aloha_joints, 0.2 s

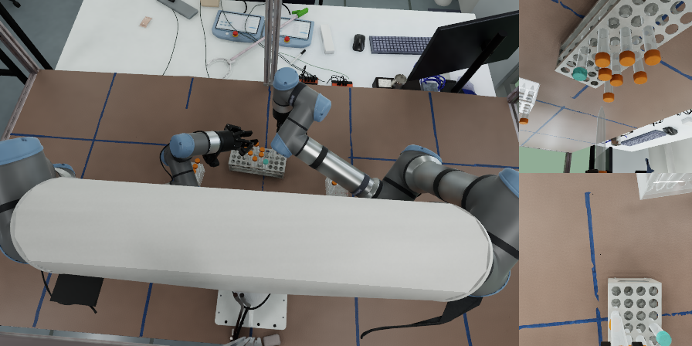R joints 45 -32 88 -111 119 150, 554 -65 258, 1 0 -100, -100 10 -1, 20. L joints -34 -119 -101 -148 -95 -204, 505 45 272, 47 -69 -55, 83 56 -1, 36. Camera -151 -27 1394, 42 3 -91, 7 -100 0
[-0.602, -2.075, -1.761, -2.586, -1.656, -3.568, 0.41, 0.784, -0.551, 1.543, -1.935, 2.075, 2.625, 0.23]

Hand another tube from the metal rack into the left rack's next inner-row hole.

[-0.602, -2.075, -1.761, -2.586, -1.656, -3.568, 0.41, 0.783, -0.544, 1.542, -1.939, 2.074, 2.603, 0.00]
